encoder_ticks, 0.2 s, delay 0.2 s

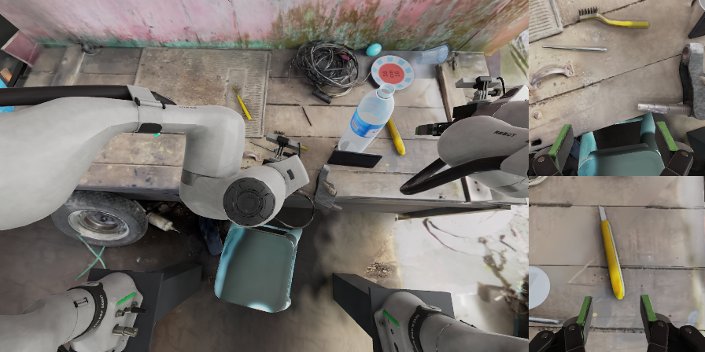R joints 14 1 -15 -148 23 174 -27, 541 -492 155, 43 2 -90, 7 -100 1, 57. L joints -4 25 -51 -123 62 143 -83, 382 -41 133, 37 -11 -92, -27 -96 0, 91. Camera 213 -36 727, 28 4 -96, 6 -100 -3
2203,2058,1872,361,2315,4025,1746,57,1997,2333,1463,645,2752,3677,1109,91

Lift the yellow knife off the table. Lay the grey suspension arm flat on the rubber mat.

2171,2137,1934,424,2555,4032,1508,56,1882,2434,1511,759,2791,3623,1086,91
